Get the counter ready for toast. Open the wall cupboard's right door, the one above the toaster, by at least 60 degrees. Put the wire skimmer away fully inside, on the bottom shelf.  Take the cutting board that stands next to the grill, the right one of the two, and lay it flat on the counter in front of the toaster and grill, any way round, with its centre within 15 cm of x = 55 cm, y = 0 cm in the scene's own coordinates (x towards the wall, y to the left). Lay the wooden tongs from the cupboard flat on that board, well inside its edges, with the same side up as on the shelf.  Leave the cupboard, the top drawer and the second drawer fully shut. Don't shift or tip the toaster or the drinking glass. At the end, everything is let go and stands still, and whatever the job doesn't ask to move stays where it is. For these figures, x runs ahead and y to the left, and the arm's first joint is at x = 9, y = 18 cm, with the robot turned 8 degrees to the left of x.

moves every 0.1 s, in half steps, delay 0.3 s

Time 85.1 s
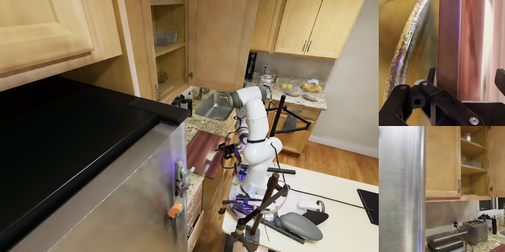C535 R553770535415552502450416522074e585622505

R496494500
R498494499
R498494499
R498494499
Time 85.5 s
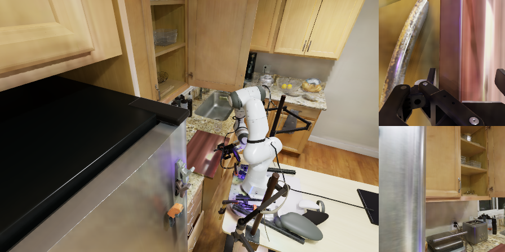C535 R551771535414552500449417523074e584622505

R498494499
R498494499
R500496500
R500496500
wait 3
R507498500498500496505
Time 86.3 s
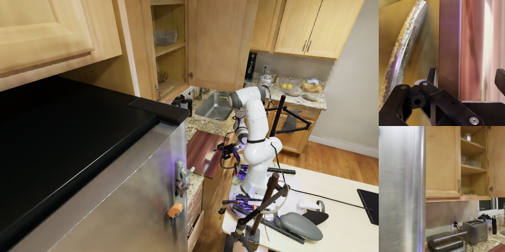C535 R550770535414551499450416522074e584622505

R511498498496500491505
R522500495491502477506
R537504490486502463500
R547504485482500451505
R555498480480500445500
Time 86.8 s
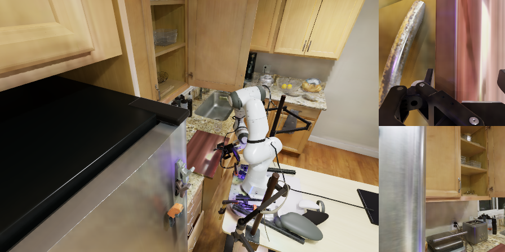C535 R550770535414551498450417523079e584622504

R577470475484496447500
R599444470488492452500
R582414479496494462500
R554392489502496471500
